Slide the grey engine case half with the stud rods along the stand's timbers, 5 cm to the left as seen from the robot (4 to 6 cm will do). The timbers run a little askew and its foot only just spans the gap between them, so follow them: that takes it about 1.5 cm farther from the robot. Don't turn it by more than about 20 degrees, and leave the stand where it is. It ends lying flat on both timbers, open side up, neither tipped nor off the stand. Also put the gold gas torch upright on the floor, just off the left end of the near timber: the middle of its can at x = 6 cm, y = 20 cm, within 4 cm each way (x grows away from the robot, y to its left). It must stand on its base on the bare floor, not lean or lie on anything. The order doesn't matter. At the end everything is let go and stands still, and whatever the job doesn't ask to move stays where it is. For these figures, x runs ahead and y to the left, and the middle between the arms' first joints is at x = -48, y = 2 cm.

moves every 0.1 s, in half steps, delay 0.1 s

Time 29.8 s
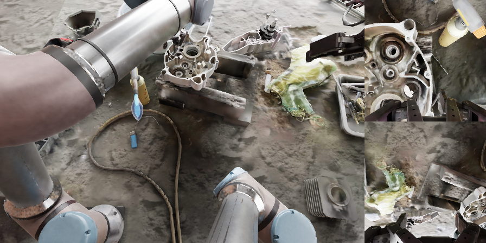C565 R589577330498587549400499497088 L494630394500600500410500543040

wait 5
L500478500
L500456500
L500414500
L500378500
L500374500
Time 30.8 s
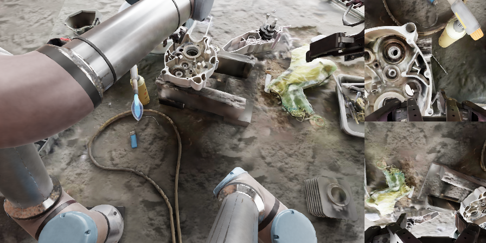C565 R589577330498587549400499497088 L494624394500600500410500543040

L500380500
L500414500
L500444500
L499468498
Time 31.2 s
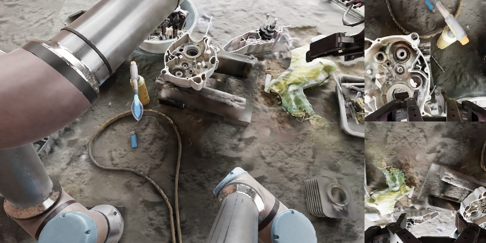C565 R589577330498587549400499497088 L494611394500600500410500543040

L499484498
L500494500
hold
hold
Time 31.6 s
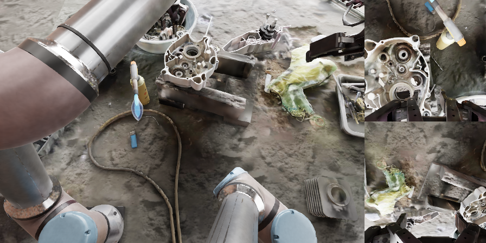C565 R589577330498587549400499497088 L494609394500600500410500543040

L500506500
L500506500
L500506500
L500506500
hold
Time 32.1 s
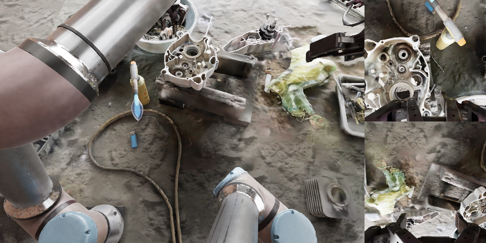C565 R589577330498587549400499497088 L494609394500600500410500543040

hold
hold
hold
hold
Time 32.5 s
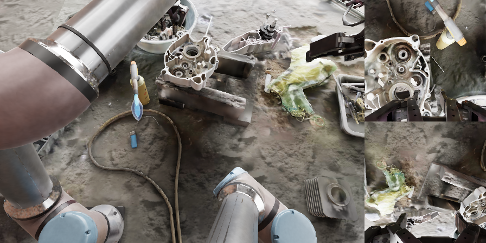C565 R589577330498587549400499497088 L494610394500600500410500543040

hold
hold
hold
hold
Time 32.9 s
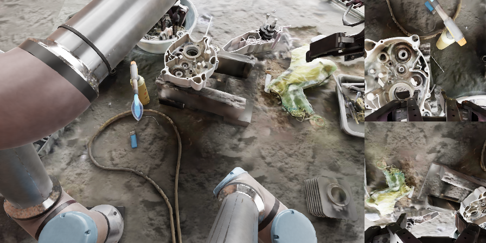C565 R589577330498587549400499497088 L494610394500600500410500543040

hold
hold
hold
hold
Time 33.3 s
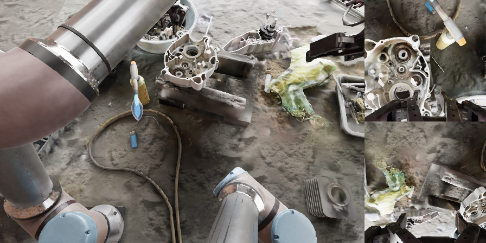C565 R589577330498587549400499497088 L494609394500600500410500543040

hold
hold
hold
hold
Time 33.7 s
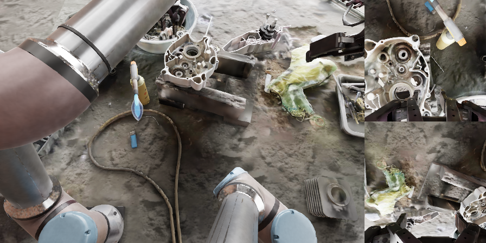C565 R589577330498587549400499497088 L494609394500600500410500543040

done
